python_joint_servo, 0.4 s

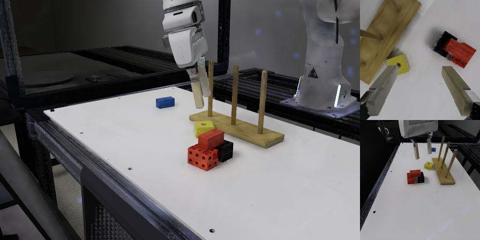R joints -23 16 20 -119 6 125 -91, 535 -2 126, -16 17 -97, 78 62 -2, 76. Camera 1068 589 352, -58 -74 -34, -79 62 0
arm.servo_j([-0.405, 0.280, 0.353, -2.085, 0.106, 2.187, -1.582])
arm.gripper.move(0.076)

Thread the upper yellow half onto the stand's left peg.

arm.servo_j([-0.482, 0.330, 0.358, -2.080, 0.121, 2.099, -1.848])
arm.gripper.move(0.077)
